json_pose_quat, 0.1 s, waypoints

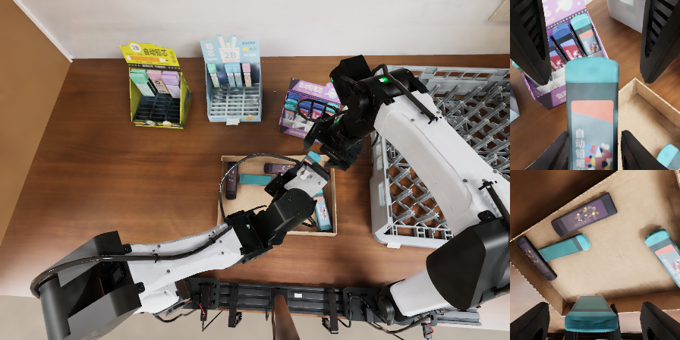R 311 -77 173, 0 35 -94, -49 -81 -31, 60. L 279 -43 146, 84 -36 -42, -50 -80 -32, 30. Camera 40 10 750, 37 9 -93, 5 -100 -7
{"right": {"position": [0.311, -0.077, 0.173], "rotation": [0.174, -0.951, 0.250, 0.046], "gripper": 0.060}, "left": {"position": [0.279, -0.043, 0.146], "rotation": [0.012, 0.781, -0.314, 0.540], "gripper": 0.030}}

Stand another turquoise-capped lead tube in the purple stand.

{"right": {"position": [0.311, -0.075, 0.174], "rotation": [0.179, -0.949, 0.253, 0.050], "gripper": 0.061}, "left": {"rotation": [0.014, 0.782, -0.313, 0.539], "gripper": 0.019}}
